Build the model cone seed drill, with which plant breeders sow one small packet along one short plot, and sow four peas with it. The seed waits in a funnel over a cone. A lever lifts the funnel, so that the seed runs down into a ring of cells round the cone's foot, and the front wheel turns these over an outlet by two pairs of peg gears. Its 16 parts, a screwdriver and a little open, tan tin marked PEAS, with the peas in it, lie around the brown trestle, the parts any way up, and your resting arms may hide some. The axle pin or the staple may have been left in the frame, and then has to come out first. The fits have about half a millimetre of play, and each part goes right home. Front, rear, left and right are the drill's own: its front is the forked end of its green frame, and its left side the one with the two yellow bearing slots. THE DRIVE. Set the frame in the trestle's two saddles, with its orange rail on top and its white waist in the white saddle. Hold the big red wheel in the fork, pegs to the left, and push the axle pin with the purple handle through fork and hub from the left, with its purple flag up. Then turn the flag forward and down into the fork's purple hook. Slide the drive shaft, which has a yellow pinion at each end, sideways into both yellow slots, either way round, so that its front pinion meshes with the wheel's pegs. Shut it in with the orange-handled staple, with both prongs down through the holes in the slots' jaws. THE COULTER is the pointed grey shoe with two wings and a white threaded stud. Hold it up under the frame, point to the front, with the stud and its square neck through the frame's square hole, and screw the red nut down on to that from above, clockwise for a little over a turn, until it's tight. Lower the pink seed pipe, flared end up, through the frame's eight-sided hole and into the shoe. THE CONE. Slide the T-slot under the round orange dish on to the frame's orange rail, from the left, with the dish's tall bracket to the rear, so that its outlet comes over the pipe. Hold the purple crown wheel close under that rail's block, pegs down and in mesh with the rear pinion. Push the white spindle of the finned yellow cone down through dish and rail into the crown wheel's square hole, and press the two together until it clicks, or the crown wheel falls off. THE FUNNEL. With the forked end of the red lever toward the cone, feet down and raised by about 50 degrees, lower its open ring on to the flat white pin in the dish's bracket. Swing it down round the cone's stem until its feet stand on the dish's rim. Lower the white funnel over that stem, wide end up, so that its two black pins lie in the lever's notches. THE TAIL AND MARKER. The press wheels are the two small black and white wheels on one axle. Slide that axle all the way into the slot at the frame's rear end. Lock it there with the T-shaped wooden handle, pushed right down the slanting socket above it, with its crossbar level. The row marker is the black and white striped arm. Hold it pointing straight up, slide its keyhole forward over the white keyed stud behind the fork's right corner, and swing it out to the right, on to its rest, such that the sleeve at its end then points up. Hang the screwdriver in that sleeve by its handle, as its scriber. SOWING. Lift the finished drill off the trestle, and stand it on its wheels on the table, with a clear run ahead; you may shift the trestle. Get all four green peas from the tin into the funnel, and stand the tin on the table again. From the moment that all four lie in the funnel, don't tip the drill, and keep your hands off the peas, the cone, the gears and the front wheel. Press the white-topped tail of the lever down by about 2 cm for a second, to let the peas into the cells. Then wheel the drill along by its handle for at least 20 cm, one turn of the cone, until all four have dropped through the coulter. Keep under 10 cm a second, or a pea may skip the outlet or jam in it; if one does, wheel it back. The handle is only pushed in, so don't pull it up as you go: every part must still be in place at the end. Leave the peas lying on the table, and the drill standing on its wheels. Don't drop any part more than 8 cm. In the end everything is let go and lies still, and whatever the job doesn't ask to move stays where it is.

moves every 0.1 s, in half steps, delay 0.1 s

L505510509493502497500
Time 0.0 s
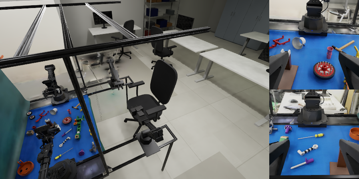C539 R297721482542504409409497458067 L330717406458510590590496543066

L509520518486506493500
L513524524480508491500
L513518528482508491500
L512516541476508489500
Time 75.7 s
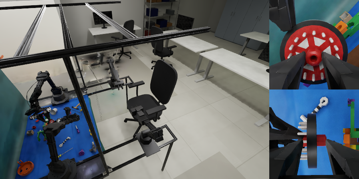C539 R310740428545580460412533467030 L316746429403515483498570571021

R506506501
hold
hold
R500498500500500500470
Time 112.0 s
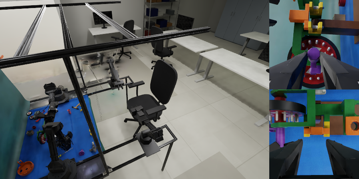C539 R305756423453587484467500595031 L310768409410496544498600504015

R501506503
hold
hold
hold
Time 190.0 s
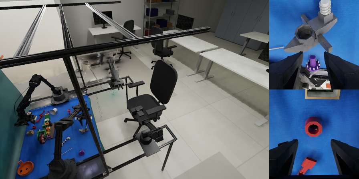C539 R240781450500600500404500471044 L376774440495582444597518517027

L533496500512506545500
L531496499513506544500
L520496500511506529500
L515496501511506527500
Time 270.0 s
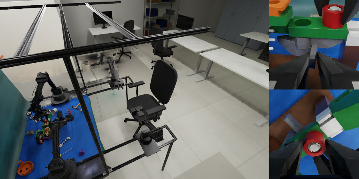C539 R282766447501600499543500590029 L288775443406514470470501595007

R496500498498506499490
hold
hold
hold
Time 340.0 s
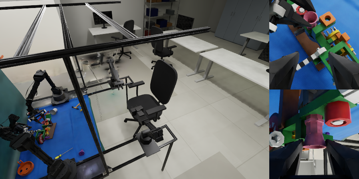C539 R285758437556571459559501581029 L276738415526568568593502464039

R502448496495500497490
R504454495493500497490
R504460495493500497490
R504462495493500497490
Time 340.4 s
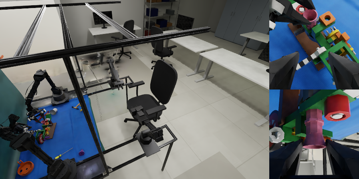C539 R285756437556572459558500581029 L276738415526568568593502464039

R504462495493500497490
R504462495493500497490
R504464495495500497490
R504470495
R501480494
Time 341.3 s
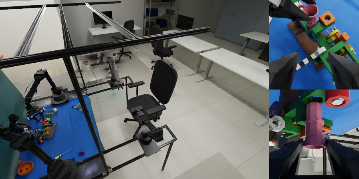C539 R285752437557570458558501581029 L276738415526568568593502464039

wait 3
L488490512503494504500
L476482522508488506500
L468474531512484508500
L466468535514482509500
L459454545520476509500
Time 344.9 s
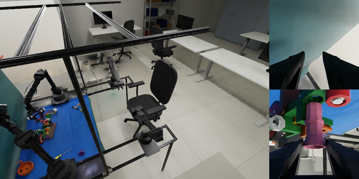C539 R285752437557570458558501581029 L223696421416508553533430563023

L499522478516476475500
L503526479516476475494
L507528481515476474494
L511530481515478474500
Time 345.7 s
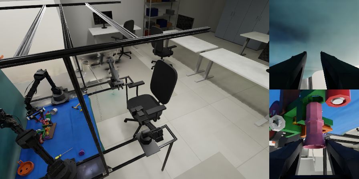C539 R285752437557570458558501581029 L223711412410532529484413546018

L528544487511478472500
L533544487510478469500
L535544488510478469500
L538544489510478469500
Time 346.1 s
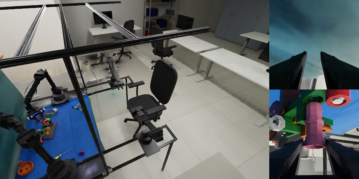C539 R285752437557570458558501581029 L228721409415548520460415534018

L542544491508480468500
L547544494506480468500
L552546493506480468500
L555546495506480468500
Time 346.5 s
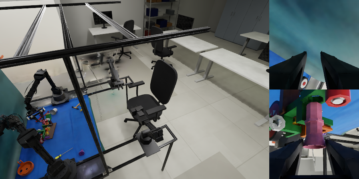C539 R285752437557570458558501581029 L235730407425565512438424520018

L559544497505482467500
L563540497505482467500
L566540496503482466500
L570536497501482465500
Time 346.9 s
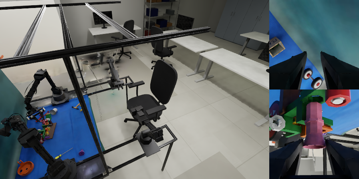C539 R285752437557570458558501581029 L247741407442581507419442505018

L573534499501482465500
L577532501501482465500
L579530502499482464500
L582522503500484462500
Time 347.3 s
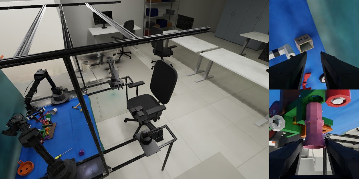C539 R285752437557570458558501581029 L258746407460591503409460494018

L582520503497486463500
L555510500498492477500
L548504501496494480500
L547504500496494480500
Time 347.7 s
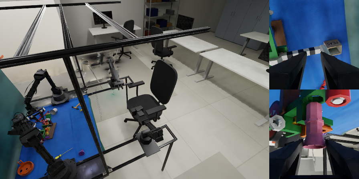C539 R285752437557570458558501581029 L271750408480598502403481485018

L547504500496494480500
L539502501498496486500
L525500499497498492500
L520498500496498494500
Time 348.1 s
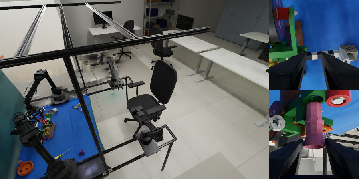C539 R285752437557570458558501581029 L278751409491600501402491481018

L522498501497498492500
L521498503499498493500
L518498504498498495500
L516498503498498495500
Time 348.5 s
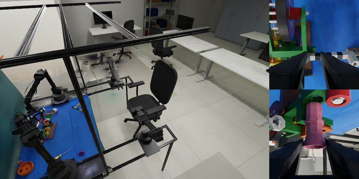C539 R285752437557570458558501581029 L281751410496600502402497479018

L518498504498498495500
L514498502
L509498500
L505498498
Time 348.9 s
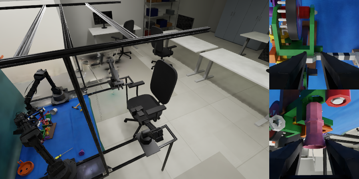C539 R285752437557570458558501581029 L283751410499600502402500478018

L504498497
L502498496
hold
hold
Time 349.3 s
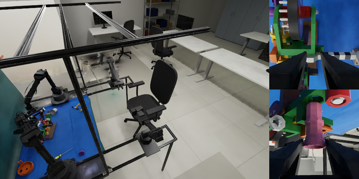C539 R285752437557570458558501581029 L284751411499600502402499478018

hold
hold
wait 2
L496514505504500502500
L490526506505500503500
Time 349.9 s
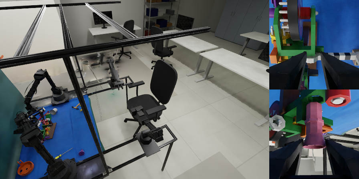C539 R285752437557570458558501581029 L284751410498600501402499478018

L496538505
L500542500
L501536498499500497500
L499532497
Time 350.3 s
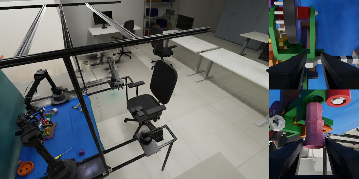C539 R285752437557570458558501581029 L284755411497600503402497478018

L499534497
L499532497
L499532497
L501532498
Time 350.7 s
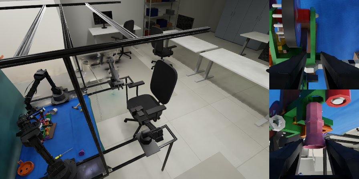C539 R285752437557570458558501581029 L284758411496600504402497478018

L502534496
L502532496496500494500
L502530496496500494500
L500524496
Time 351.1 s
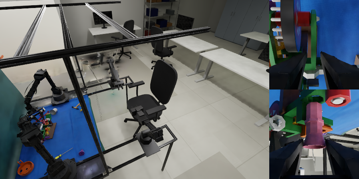C539 R285752437557570458558501581029 L284761411497600503402498478018

L500520496
L501516498
L501516498
L500516500
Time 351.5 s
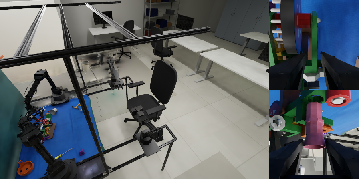C539 R285752437557570458558501581029 L284762411498600503402498478018

L498512499
L499508497
L499504497
hold
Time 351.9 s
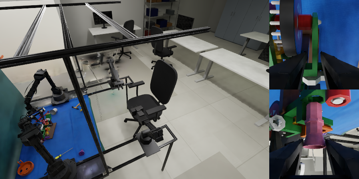C539 R285752437557570458558501581029 L284763411499600502402499479018

L499500497500500500482
L498500499500500500482
L498500499500500500494
L500500500500500500494
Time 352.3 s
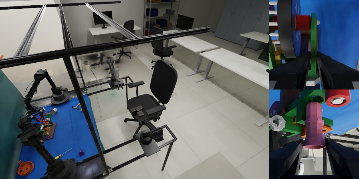C539 R285752437557570458558501581029 L284763410499600502402499478007

L500500500500500500494
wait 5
R502500501501500503490
R503500504503500504490
R503500504
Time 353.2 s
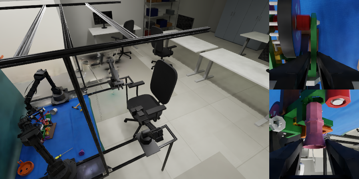C539 R285752437557571458558501581029 L284763410499600502402499478007

R504498502
R505496503
R506496501
R506496501
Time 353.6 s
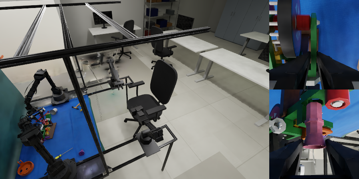C539 R285752437556571458559501581029 L284763410499600502402499478007

R504496500
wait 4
R500502500
R500506500
R500508500
R500512500
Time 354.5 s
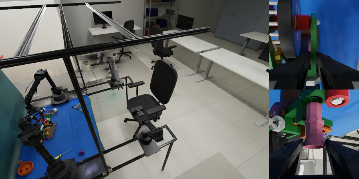C539 R285752437556571458558502581029 L284763410499600502402499478007

R499516502502502501490
R499522502
R500528504
R501534507
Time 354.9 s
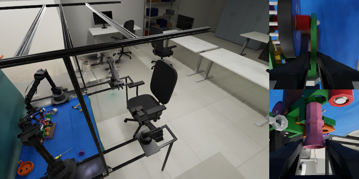C539 R285752436555571456560503580029 L284763410499600502402499478007

R501532507
R503536508
R503540508
R503538508
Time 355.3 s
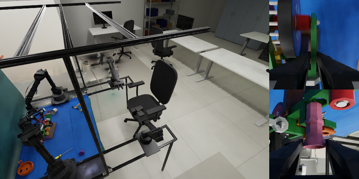C539 R285753436555571455560504580029 L284763410499600502402499478007

R502540510506498501490
R502544510507498499490
R504544511507498499490
R504544511509498500490
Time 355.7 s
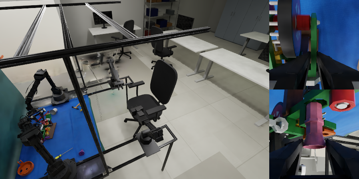C539 R285753436556570455559505580029 L284763410499600502402499478007

R502544510511498501490
R502544510510498502490
R504542511510498502490
R502542510511498501490
R502544510511498501490
R504542511510498502490
R504542511511498501490
R502544510511498501490
R504542511510498502490
R504542511510498502490
R502544510511498501490
R500500500500500500490
R500500500
R500504500
R500504500
R499500502
R501494503
R501490503
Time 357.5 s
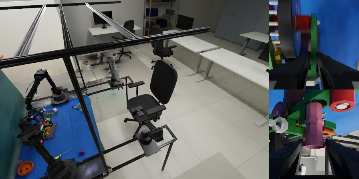C539 R285753436556569455559505580029 L284763410499600502402499478007

R502484501
R502482501
R502480501
R502480501
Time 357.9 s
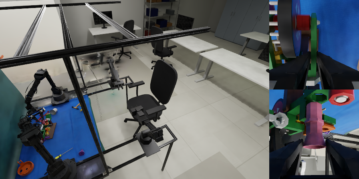C539 R285750436556570455560505580029 L284763410499600502402499478007

R499480502
R498482499
R498484499
R498490499
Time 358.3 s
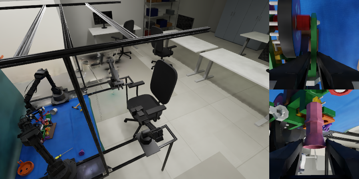C539 R285747436556569455559505580029 L284763410499600502402499478007

R498494499
hold
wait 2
R500496500
R499494502
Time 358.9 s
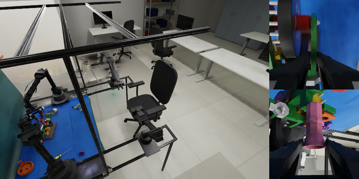C539 R285746436556569455559505580029 L284763410499600502402499478007

R500490504504500500490
R501492507507498499490
R501498507506498501490
R497502505505498503490
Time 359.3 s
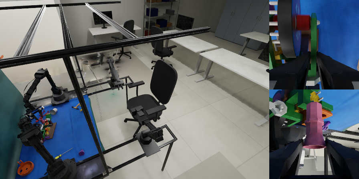C539 R285745437556570457559502581029 L284763410499600502402499478007

R496504503
R499504502
hold
hold
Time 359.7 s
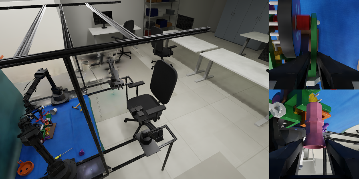C539 R285745437556572458558502581029 L284763410499600502402499478007

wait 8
R499504497
R499508497500502500490
R499514497
R499522497
R501528503
R502530505
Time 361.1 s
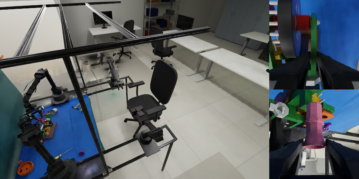C539 R285745436555571457560502580029 L284763410499600502402499478007

R501524507
R501524507
R502528505
R502526505
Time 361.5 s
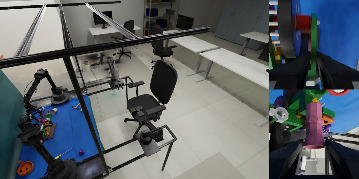C539 R285748436555571457560502580029 L284763410499600502402499478007

R501526507
R503524508
R503522508
R501518507
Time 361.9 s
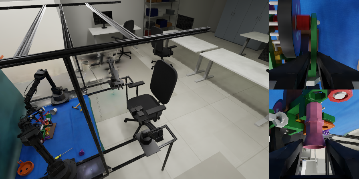C539 R285750436555571457560502580029 L284763410499600502402499478007

R503514508
R503514508
R503514508
R501512507
R500510504
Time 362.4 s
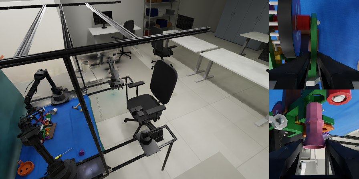C539 R285751437555572457559502580029 L284763410499600502402499478007

R501506503
R499504502
hold
hold
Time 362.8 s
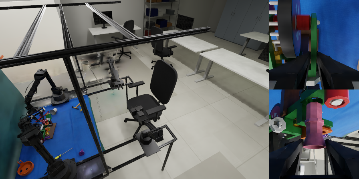C539 R285752437556572458559501581029 L284763410499600502402499478007

hold
R503500499501498498490
R503500499
R503498499
R503496499
R501496498
R500494496
R501496498
R499496497
R502496496
R502496496
hold
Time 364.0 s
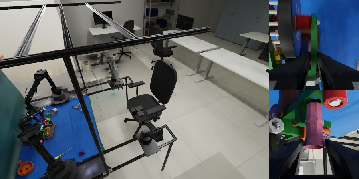C539 R285752437556572459559501581029 L284763410499600502402499478007

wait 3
R500502500
R500506500498500499490
R498508499
R497514501
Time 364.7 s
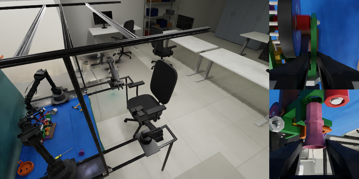C539 R286752436557571458558502581029 L284763410499600502402499478007

R496516503
R497518505
R497522505
R496524505
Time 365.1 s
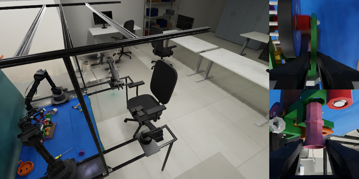C539 R286753436557570457558502581029 L284763410499600502402499478007

R497522505
R497526507
R497532507
R495534506
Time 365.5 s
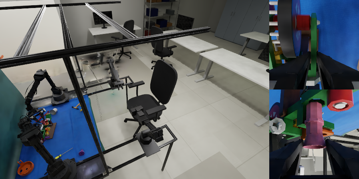C539 R286753436557570457558502581029 L284763410499600502402499478007

R497538507
R498542510505502503490
R496540509505500503490
R496538509507500503490
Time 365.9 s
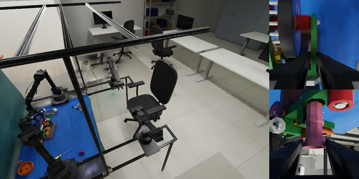C539 R286753436558568456559503581029 L284763410499600502402499478007

R496538509507500503490
R496538509506500505490
R496538509506500505490
R496538509506500505490
R496538509506500505490
R496538509506500505490
R496538509507500503490
R496538509507500503490
R496538509506502505490
R496538509506502505490
R496538509506500505490
R494538508507500503490
